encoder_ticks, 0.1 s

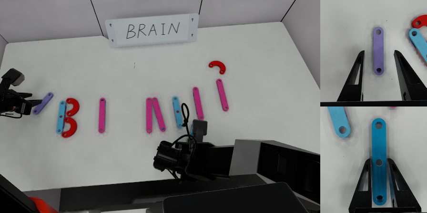R joints 65 123 -64 26 -39 82, 225 -75 11, 61 -16 -77, -25 -97 0, 21. L joints 28 123 -84 30 -31 55, 420 455 55, 50 -35 -79, -58 -82 0, 41. Camera 61 52 712, 40 -4 -91, -10 -99 0
2790,3442,1318,2349,1608,2978,21,2370,3451,1093,2385,1701,2673,41

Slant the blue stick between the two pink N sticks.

2788,3441,1298,2379,1618,2977,10,2370,3451,1093,2385,1701,2673,42
